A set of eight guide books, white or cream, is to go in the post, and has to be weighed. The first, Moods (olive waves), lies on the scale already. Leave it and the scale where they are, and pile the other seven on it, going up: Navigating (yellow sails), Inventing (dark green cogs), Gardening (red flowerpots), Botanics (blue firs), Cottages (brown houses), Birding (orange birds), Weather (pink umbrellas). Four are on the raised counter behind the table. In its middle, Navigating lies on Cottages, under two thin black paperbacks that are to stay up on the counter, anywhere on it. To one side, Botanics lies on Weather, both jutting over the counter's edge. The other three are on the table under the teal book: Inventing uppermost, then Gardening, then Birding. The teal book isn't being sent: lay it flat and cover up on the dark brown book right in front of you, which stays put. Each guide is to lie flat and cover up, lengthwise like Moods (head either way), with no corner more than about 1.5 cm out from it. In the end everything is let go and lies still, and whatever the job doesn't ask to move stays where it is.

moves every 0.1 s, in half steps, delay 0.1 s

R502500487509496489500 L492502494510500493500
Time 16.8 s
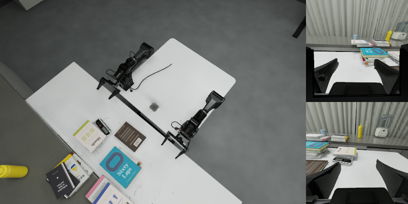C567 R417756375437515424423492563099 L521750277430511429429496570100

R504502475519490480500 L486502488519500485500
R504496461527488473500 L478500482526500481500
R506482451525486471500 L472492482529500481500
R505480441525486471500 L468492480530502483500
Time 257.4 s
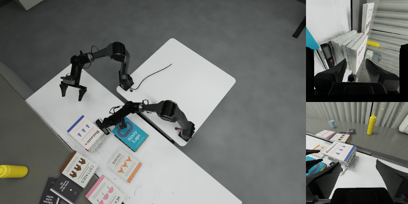C567 R376734356474547416404499529098 L421757315418536456477408467051

L501508499
L501508499
L500506500
L500506500
L500506500
L500506500
L500504500
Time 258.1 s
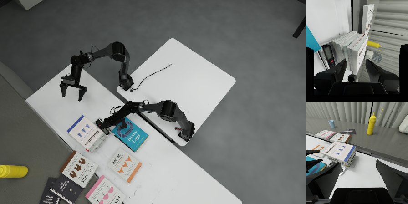C567 R376734356474547416404499529098 L421757315418537456477409467051

hold
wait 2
L523500481497502497500
L548498464494504497500
L545492464493504498500
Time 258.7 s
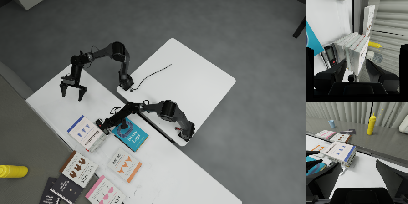C567 R376734356474547416404499529098 L425760313419538455474409469051

L546482458494506503500
L550484454493508501500
L544488462494506500500
L535492449494502505500
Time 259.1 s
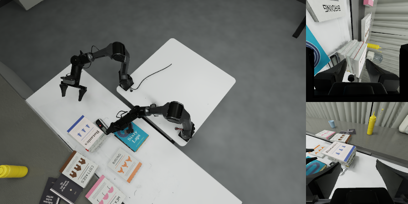C567 R376734356474547416404499529098 L434758306418537456473408473051

L530496435493500510500
L521498443495500510500
L507502434494498514500
L492504426491496517500
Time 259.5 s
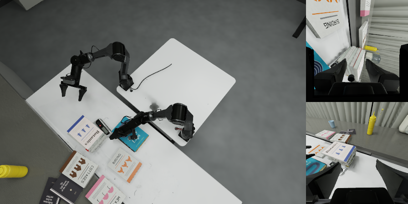C567 R376734356474547416404499529098 L438758297417532455477406476051

L490502439494496517500
L472510437492492515500
L455512436492492515500
L456508446494492514500
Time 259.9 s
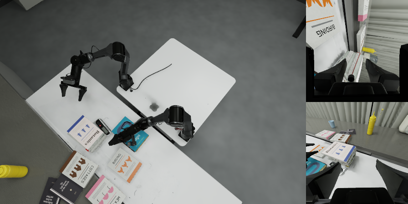C567 R376734356474547416404499529098 L434762288415527454482404478051

L449500444494492517500
L442496440494492520500
L450492448494492520500
L450492446494492517500
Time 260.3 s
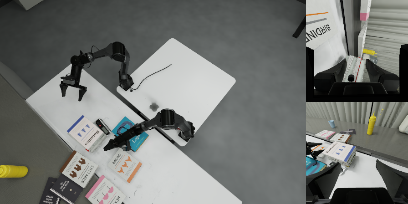C567 R376734356474547416404499529098 L426766281415523453486403480051

L450488448495492515500
L450484448495492515500
L466480458497492514500
L473480465498494513500
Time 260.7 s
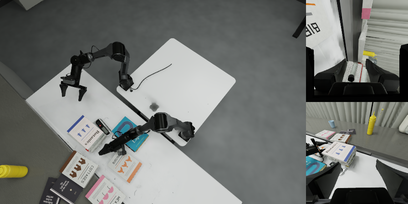C567 R376734356474547416404499529098 L419769276415519451489402481051

L473478468498494510500
L473476468498494510500
L477476469498494510500
L480474472498496510500
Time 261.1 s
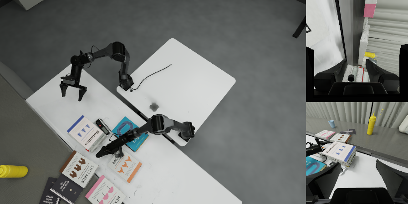C567 R376734356474547416404499529098 L415771273415519451489402481051

L487472477498496510500
L488470478498494510500
L487468477498494510500
L484468474498494510500
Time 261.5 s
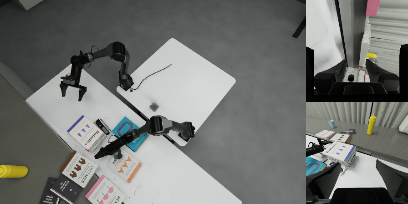C567 R376734356474547416404499529098 L413772272414519452489402481051

L488470473498494510500
L494468476498494510500
L495466480498494510500
L496462484497494511500
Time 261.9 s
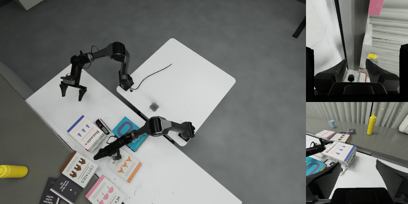C567 R376734356474547416404499529098 L412773271415520452488403481051

L496462484497494511500
L498462483497494511500
L498462483497494511500
L499466484498494510500
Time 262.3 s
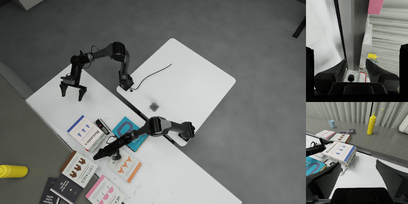C567 R376734356474547416404499529098 L411772270415519451489402481051

L502472487498496507500
L500478492500496506500
L502482496
L500488500
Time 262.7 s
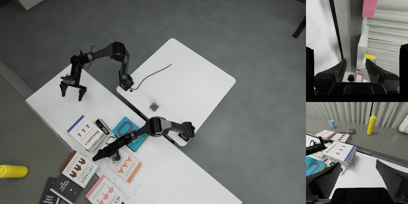C567 R376734356474547416404499529098 L411769269415516449492402481051

L501494501
L500500503
hold
L500502503
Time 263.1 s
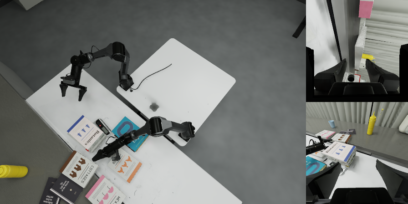C567 R376734356474547416404499529098 L411768268415516449493402481051

hold
L492502488
L484502474
L479500465
L478510461500502497500
L479518462
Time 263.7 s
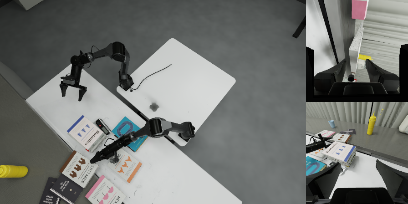C567 R376734356474547416404499529098 L408765263416513448496402482051

L477518464500504494500
L484516477502504496491
L492516491502502496491
L497508503502502496473
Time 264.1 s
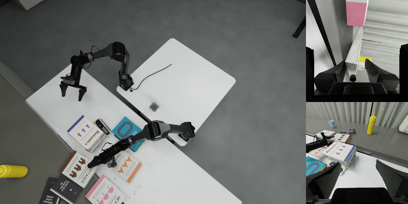C567 R376734356474547416404499529098 L406766259415513449495402483044

L498502507502502496478
L498490504503502497467
L499476501501500499475
L499476501504500502477
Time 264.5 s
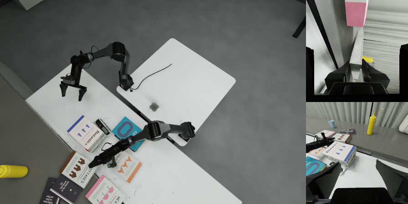C567 R376734356474547416404499529098 L406765259415514449493401485023

L499482501506500500478
L499470499506500503478
L499458499503500506478
L496414496498500504490
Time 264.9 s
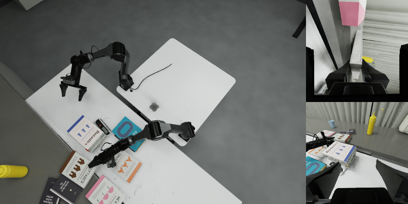C567 R376734356474547416404499529098 L406765259415516449492402483023

L495372491491500502490
L495336488489500502490
L498314486484500504490
L501348486487498509490
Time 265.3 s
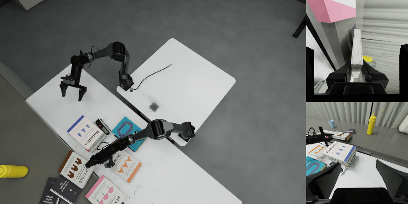C567 R376734356474547416404499529098 L404752259416520450486402485022

L505360520493502510490
L506374554500506508490
L508404582504510504490
L504424605508514506490
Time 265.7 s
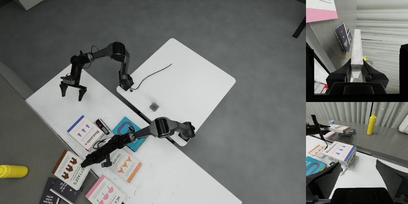C567 R376734356474547416404499529098 L405738262416519449486402487022

L505444609511516506490
L504460578507512505490
L505470574507512502490
L507470578508512503490
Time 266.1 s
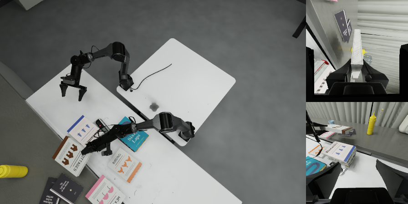C567 R376734356474547416404499529099 L406735276414522455485403482022

L509468592511514503490
L504464578507514505490
L502466585507516505490
L503470592508518503490
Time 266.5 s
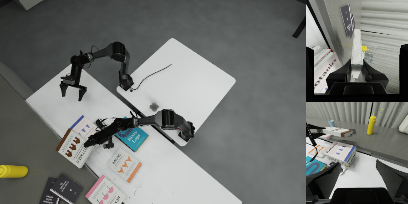C567 R376734356474547416404499529099 L407735287413525457483404477022

L505472594511516503490
L501472584508518503490
L497484571507518505490
L495496556504516504490
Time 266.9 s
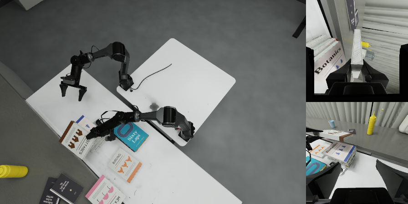C567 R376734356474547416404499529099 L409735297413529461481406473022

L494502549504514504490
L493500542503514506490
L490498542501516504490
L489494538501516504490
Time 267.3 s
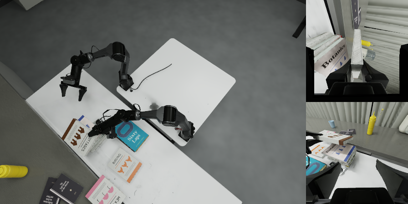C567 R376734356474547416404499529099 L410738300413529461482406471022

L487494536500516503490
L487496536500514503490
L489500538500514503490
L490502539500516503490
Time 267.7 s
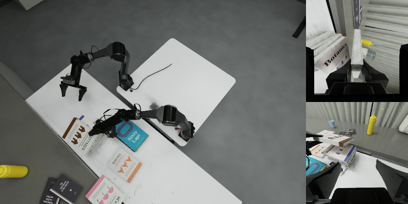C567 R376734356474547416404499529099 L410740302413530462481406470022

L490502536500516503490
L489496532500514503490
L487490531500514503490
L488488528500514503490
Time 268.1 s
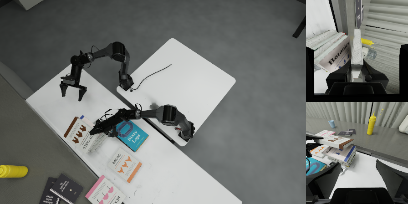C567 R376734356474547416404499529099 L410741303412530462481407470022

L489486526498514504490
L488486525501512504490
L488486525500512503490
L489488524500512503490
L491488519500510503490
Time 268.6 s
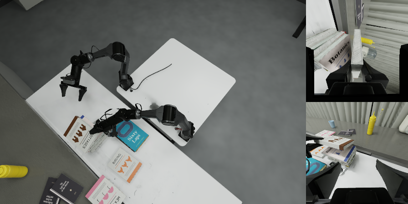C567 R376734356474547416404499529099 L410741304411530465480407471022

L492490512500506503490
L497492506
L499494499
hold
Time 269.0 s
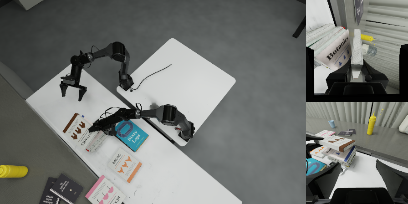C567 R376734356474547416404499529099 L409740307410529468480406472022

hold
hold
hold
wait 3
R494496470500508494481 L500504494503500500490
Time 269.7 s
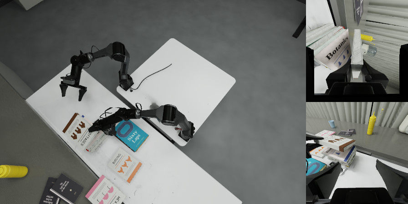C567 R376734356474547416404499529099 L409740307410529468480406471022

R490492442502514487481 L499508493503502500490
R487492436503516486490 L497510494503504500490
R483490434505520485480 L499518496
R480488428505522485481 L500528500
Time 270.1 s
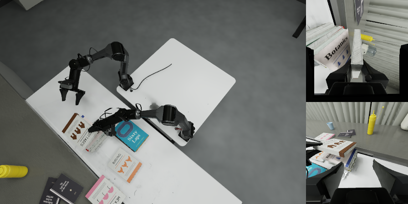C567 R376733347474550417406507533072 L408739306409528469481406470022

R480486437503522489490 L501532501
R477482434502524490480 L501532501
R478480428502524490480 L501530499
R474478437502524493489 L503524497
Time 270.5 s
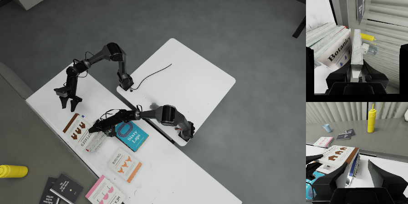C567 R375732334473555421411516542043 L408743306409529470480407470022

R480486434502526493481 L503526497503500494504
R485492430502528493482 L504530496506500492500
R484492436500526497491 L504530496506500492500
R493500439499526499486 L506530495506498492514
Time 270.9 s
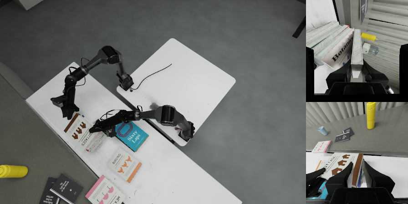C567 R376735322473562426418526552025 L408745307409530472479408468022

R500506441497524503487 L506534495506498489509
R498504445496524504493 L504536496508500488505
R501502442494522505487 L504538499509500486514
R503502438493522507487 L503540500509502486514
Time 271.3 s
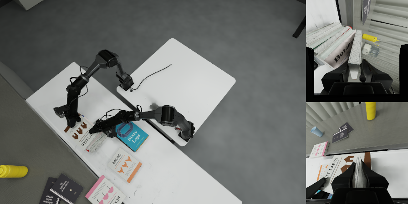C567 R380744313473569432427532561002 L408746306410533472477409465037

R501496439491520511500 L504542502508502488508
R492494459489514515500 L503538503507502490500
R485502478492508518500 L501530504505502493500
R482512489494502520500 L503526506505504493500
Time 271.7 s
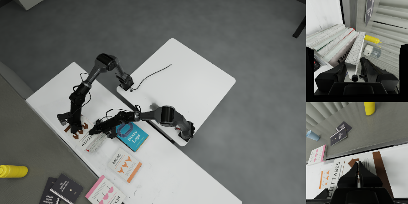C567 R383747306469568434435536567000 L408749305411537472475411462045

R482524495496500520500 L501524507505504493500
R485522498499498520500 L501522507503504494500
R489520502503498519500 L503520506503502494500
R490518504505496517500 L511516517
